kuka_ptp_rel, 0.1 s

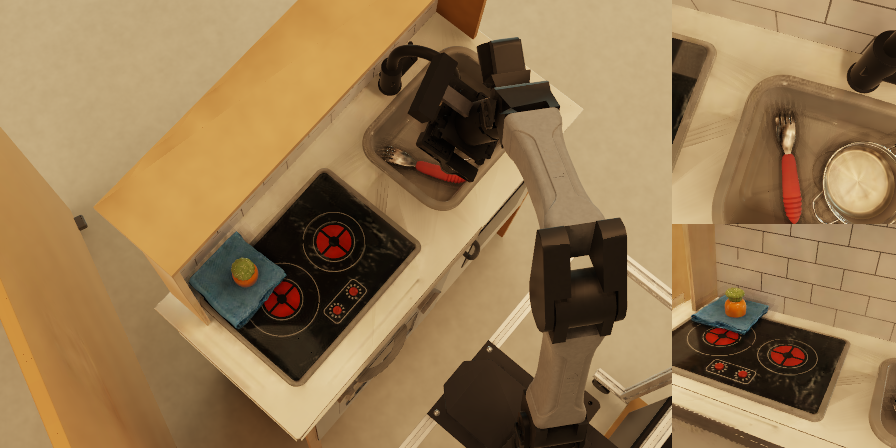R joints -40 114 90 -49 -26 -53, 350 -240 129, 48 17 -86, 30 -95 -2, 66. Camera 137 269 1481, 19 -22 -96, -75 -66 0

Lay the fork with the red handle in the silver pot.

PTP_REL {A1 0.00, A2 -0.22, A3 -0.24, A4 0.36, A5 0.03, A6 0.15}
GRIP(66.0)
